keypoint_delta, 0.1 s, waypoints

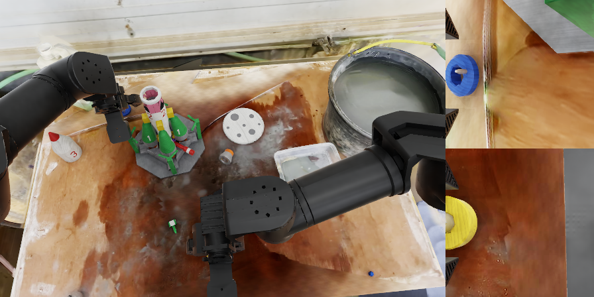R -16 726 89, 1 100 0, -100 1 -7, 71. L -304 733 502, -12 86 49, -97 0 -25, 72. Camera 761, 0 90 44, 100 0 0

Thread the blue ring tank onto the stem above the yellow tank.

R500488500504500503495499503 L498508502495500500504501500
